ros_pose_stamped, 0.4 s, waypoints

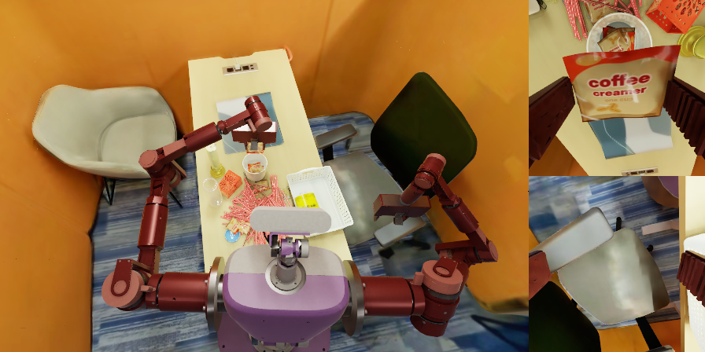R 308 -417 165, -2 -2 -100, 3 100 -3, 92. L 581 97 227, 13 1 -99, 1 100 1, 63. Camera -91 45 1225, 47 1 -88, 2 -100 0
right_pose: {position: {x: 0.3079, y: -0.4167, z: 0.1654}, orientation: {x: -0.014, y: -1.000, z: 0.012, w: 0.008}}
right_gripper: {position: 0.0920}
left_pose: {position: {x: 0.5815, y: 0.0975, z: 0.2271}, orientation: {x: 0.007, y: 0.998, z: 0.004, w: 0.063}}
left_gripper: {position: 0.0634}

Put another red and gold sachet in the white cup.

right_pose: {position: {x: 0.3077, y: -0.4167, z: 0.1652}, orientation: {x: -0.014, y: -1.000, z: 0.013, w: 0.008}}
left_pose: {position: {x: 0.5835, y: 0.1034, z: 0.1299}, orientation: {x: 0.004, y: 1.000, z: 0.000, w: 0.005}}
left_gripper: {position: 0.0515}
